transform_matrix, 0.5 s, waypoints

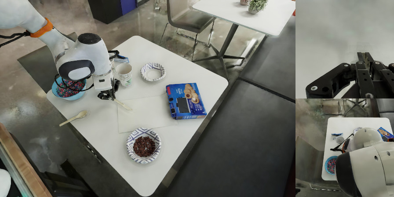R 524 16 38, 2 1 -100, 100 8 2, 9. Camera 313 -405 650, 43 37 -82, 64 -77 -1
matrix: -0.083 0.996 0.017 0.524 0.996 0.083 0.011 0.016 0.009 0.018 -1.000 0.038; gripper: 0.009

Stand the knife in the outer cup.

matrix: -0.088 0.996 0.000 0.514 0.996 0.088 -0.002 0.015 -0.002 0.000 -1.000 0.047; gripper: 0.001
